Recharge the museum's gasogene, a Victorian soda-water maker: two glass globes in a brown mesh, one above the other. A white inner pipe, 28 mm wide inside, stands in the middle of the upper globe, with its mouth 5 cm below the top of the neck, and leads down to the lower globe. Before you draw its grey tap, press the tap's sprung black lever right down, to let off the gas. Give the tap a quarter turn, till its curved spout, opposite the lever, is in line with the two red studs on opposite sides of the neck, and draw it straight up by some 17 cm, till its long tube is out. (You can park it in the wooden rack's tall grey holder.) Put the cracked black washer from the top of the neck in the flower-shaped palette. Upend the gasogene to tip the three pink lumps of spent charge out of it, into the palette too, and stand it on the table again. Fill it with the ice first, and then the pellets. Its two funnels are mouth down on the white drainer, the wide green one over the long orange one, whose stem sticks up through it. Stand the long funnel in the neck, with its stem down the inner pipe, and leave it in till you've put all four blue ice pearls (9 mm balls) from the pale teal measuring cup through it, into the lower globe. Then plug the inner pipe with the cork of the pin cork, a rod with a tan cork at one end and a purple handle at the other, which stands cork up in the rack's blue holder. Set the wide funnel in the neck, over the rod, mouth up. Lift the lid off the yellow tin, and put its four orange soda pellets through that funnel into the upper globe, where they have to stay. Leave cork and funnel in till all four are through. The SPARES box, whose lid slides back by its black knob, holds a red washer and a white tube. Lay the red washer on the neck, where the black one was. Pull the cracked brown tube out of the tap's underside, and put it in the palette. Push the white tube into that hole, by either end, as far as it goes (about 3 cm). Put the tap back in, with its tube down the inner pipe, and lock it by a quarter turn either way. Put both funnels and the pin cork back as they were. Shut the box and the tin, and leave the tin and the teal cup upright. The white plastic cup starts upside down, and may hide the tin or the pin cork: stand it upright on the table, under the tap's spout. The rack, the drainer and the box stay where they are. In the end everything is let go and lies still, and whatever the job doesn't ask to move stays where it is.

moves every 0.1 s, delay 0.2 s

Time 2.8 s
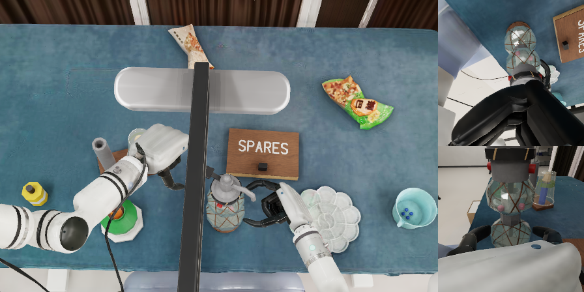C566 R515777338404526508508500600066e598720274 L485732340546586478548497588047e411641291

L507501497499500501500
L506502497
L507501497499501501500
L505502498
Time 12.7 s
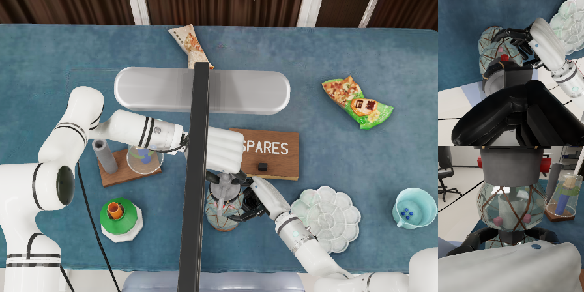C566 R502780340404525488487499599041e592720283 L503741340514595471597481484024e435671311

L500496500
hold
hold
hold
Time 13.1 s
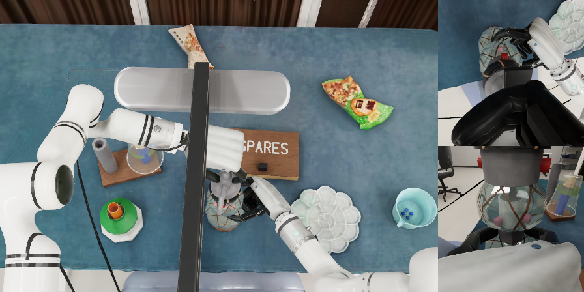C566 R502780340404525488487499599041e592719283 L503739340514595471597481484024e435669311

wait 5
L501494500
L501488500
L500485500
L500485499
L500476499
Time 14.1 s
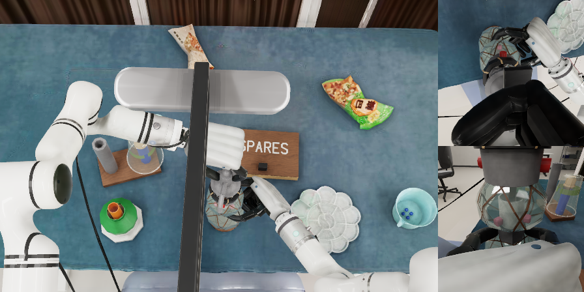C566 R502780340404525488487499599041e592719283 L503736340514595471597481484024e435667311

L501467499
L501472500
L501473500
L500469499
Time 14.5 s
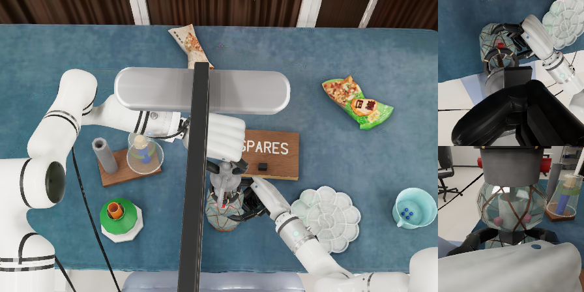C566 R502780340404525488487499599041e592719283 L503726340514595471597481484024e435660309

L501472500
R500501500500500499529 L500473500
R500501500500500499529 L500469499
R500500500499500500514 L501472501
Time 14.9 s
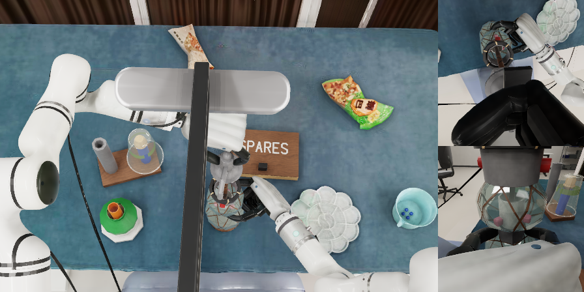C566 R502780340404525488487499599042e593719283 L503715340514595471597481484024e435655306

R513491504 L501474501
R527488506 L500470499
R527492505 L501472500
R527487504501501500500 L501478496500500493490
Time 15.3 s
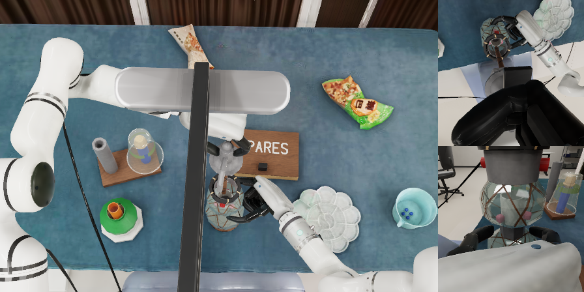C566 R506779340404525487487501599056e595717283 L503704340513595470597481484024e434650304

R532479506502502501500 L501479492499499487490
R529472506502503502483 L500490489498497486490
R518467501501503503483 L500504489499497488490
R513466499501503504492 L499512488497497489490
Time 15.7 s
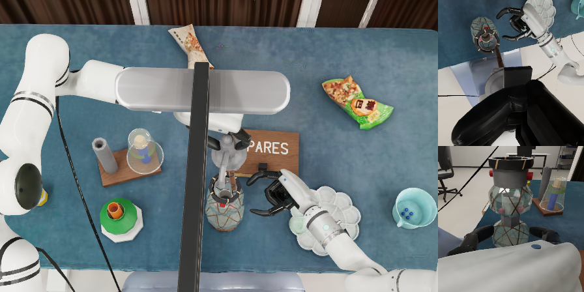C566 R519773342404525490489500599055e601709281 L503695338524593471594470484024e431647302

R514467496501503505490 L499515489497496490490
R514467491500502505489 L499520490497495491490
R512467488500502504500 L499521489497495491490
R509469484500502505493 L499521489496495490490
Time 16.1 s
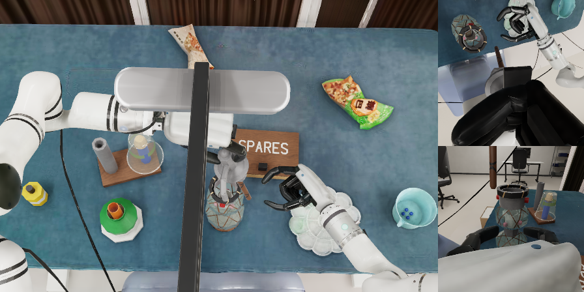C566 R525760340402519493493499600036e607700277 L503700333539587472589456488024e425648302

R505471481500502506492 L499520488496495491490
R504475481500501505500 L500518488496495491490
R503483487500501503500 L501511491497497494490
R497488490500501504500 L501506493497497495490
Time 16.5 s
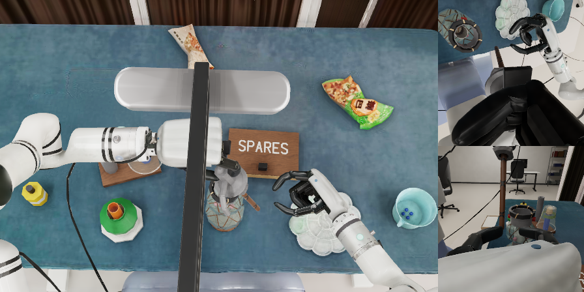C566 R528748333401512496495499600025e612692271 L502708329552581473584445496024e420654304

R492489490500501505500 L501503494499496494490
R490490490500501505500 L500504493498497495490
R492492492499501504500 L501503494498498496490
R494493493499501504500 L501501495499498496490
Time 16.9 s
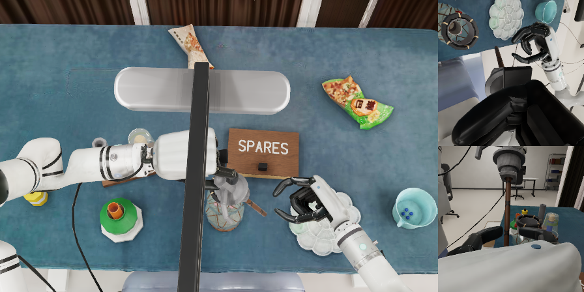C566 R527744329400507497497499600025e613691268 L502711327559577474580440501024e417658305

R495494495500501503500 L501501496498498496490
R495495495500501503500 L501501497498498497490
R495494496 L501501497499499498490
R496495496500500502500 L501501496499499497490
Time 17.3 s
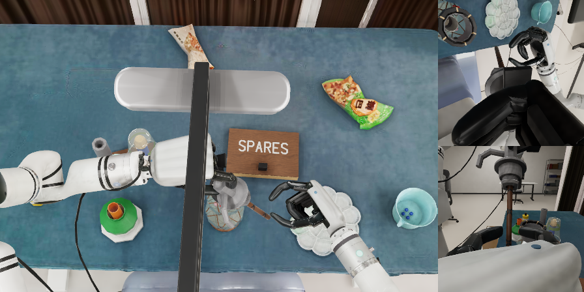C566 R525742326400503498498500600025e613693267 L502712326563574475577436504024e415660305

R496494496500500503500 L501501496499499497490
R497496497 L501500497
R498497499
R499497500
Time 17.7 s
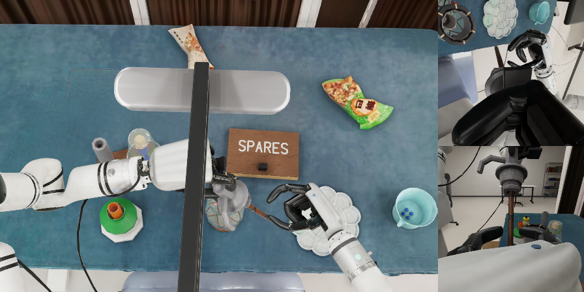C566 R524740325400501498498500600025e613694266 L502713325565572476575435506024e415662305

R499497500
R499498500
R499498500
R499498500
hold
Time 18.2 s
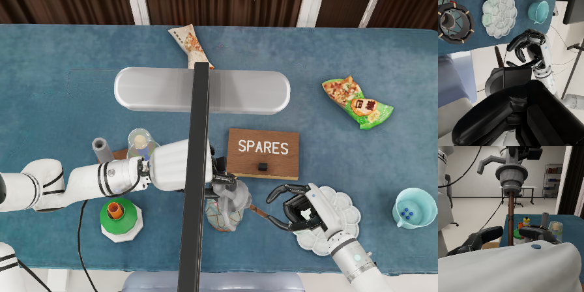C566 R523740324400500498498500600025e613694266 L502713324565572476575434506024e415662305

hold
hold
R493499501
R489499502
R488498502498500501500
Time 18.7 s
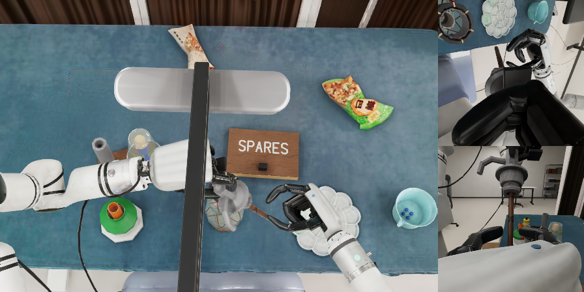C566 R523740324400500498498500600025e613694266 L502713324565572476575434506024e415662305

R493499501
R494500500
R494501500
R493500500
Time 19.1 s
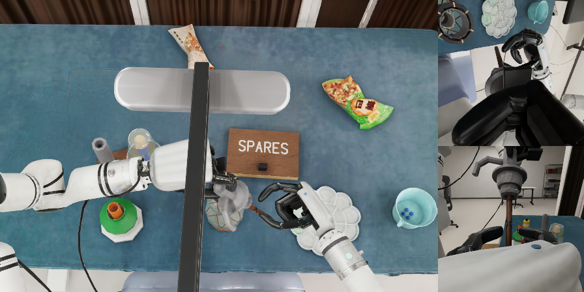C566 R519739325400500498498501600025e612696267 L502713324565572475575434506024e415662305

R493499500
R495499500
R496499499500500501487
R497500499500500500487
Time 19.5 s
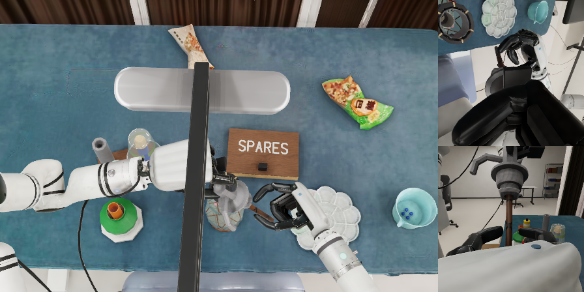C566 R517739325400500498498501600025e612698268 L502713324565572475575434506024e415662305

R498501499500500500488
R499501499500500500493
hold
hold
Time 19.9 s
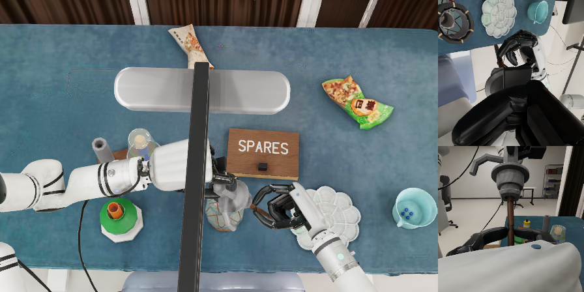C566 R516739325400499498498501600009e611699268 L502713324565572476575434506024e415662305

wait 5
R504507500
R507513500
R510517501
R508513500
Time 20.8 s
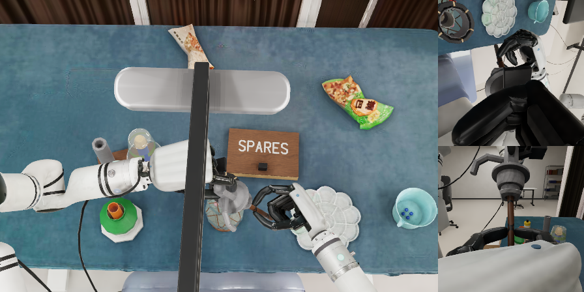C566 R516741324400499498498500600009e611700268 L502713324565572475575434506024e415662305

R506510500
R503505500
R503504501
R503504501
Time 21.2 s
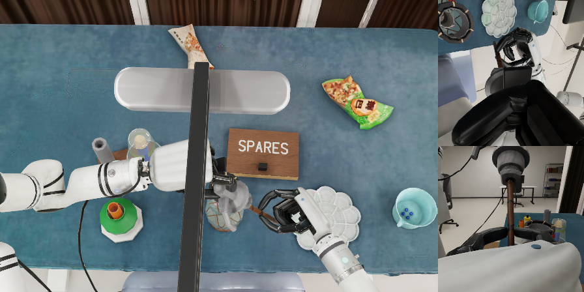C566 R519746324400500498498501600009e611701267 L502713324565572475575434506024e415662305

R504505501
R504504501
R504505501
R503504501
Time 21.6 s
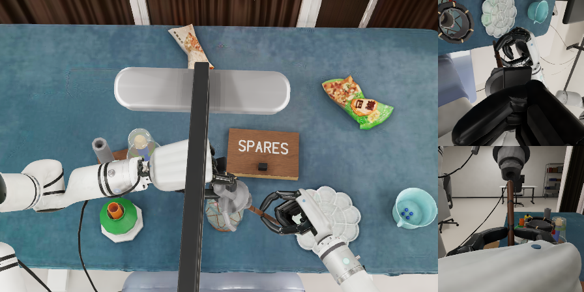C566 R520748324400500498498501600009e611702267 L502713324565572475575434506024e415662305

R502502501
hold
hold
hold
